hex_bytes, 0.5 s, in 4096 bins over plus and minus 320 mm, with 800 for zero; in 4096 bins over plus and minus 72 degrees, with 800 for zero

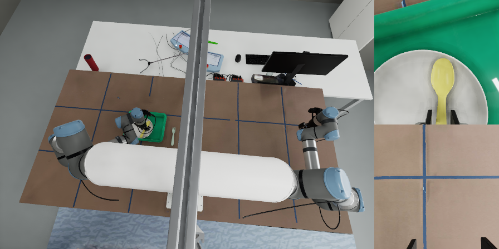R 893 1402 551, 6 100 3, 100 -6 -7, 87. L -336 1579 617, 0 100 0, 92 0 -39, 30. Camera 1610, 1 92 39, 100 -1 0

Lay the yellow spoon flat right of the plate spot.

8008008008008008000177FE804804800800800FFA
